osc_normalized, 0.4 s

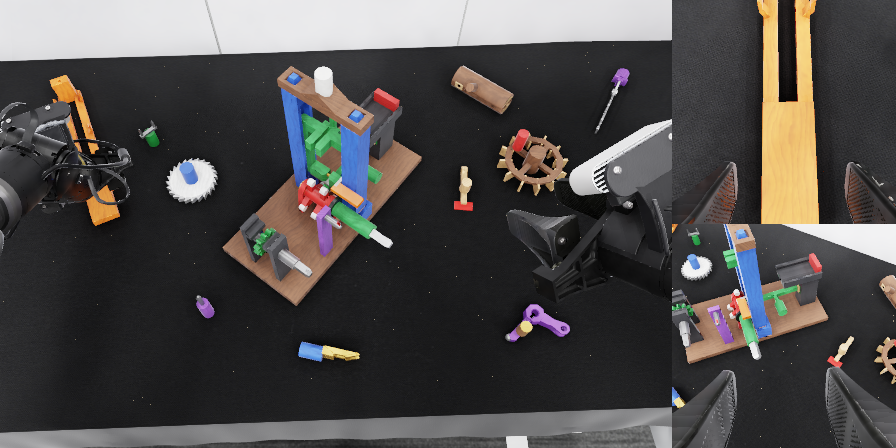R 224 -177 296, 67 41 -61, 51 -86 -2, 48. L 426 337 52, 44 19 -88, 38 -92 -1, 59. Camera 2 -3 704, 47 0 -88, -4 -100 -2

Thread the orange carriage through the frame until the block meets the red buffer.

[0.000, 0.000, 0.000, 0.000, 0.000, 0.000, 0.05, 0.038, 0.010, -0.072, 0.000, 0.000, 0.000, -0.19]
